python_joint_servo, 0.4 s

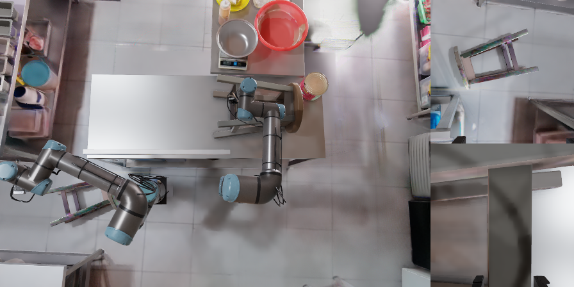R joints 84 -91 105 -103 -87 -6, 483 -205 1047, 0 5 -100, 0 100 5, 47. L joints 153 -96 87 -91 -85 64, 81 808 1217, -1 20 -98, 0 98 20, 88. Camera 3 -3 2736, 15 -4 -99, -1 -100 4
right.servo_j([1.458, -1.593, 1.826, -1.798, -1.519, -0.113])
right.gripper.move(0.047)
left.servo_j([2.671, -1.668, 1.520, -1.596, -1.478, 1.110])
left.gripper.move(0.088)

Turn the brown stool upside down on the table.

right.gripper.move(0.000)
